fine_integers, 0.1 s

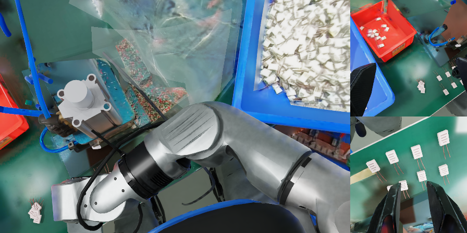R 144 146 40, 5 8 -100, 23 97 8, 26. L 161 285 205, 75 -30 -59, -34 -94 4, 82. Camera 103 12 747, 17 -6 -98, -34 -94 0
14384,14629,3956,3698,30767,1252,2561,16069,28504,20459,26048,-4385,13160,8220

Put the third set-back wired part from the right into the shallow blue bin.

14542,15336,4190,3246,30666,1438,2517,16070,28505,20462,26050,-4387,13161,8220
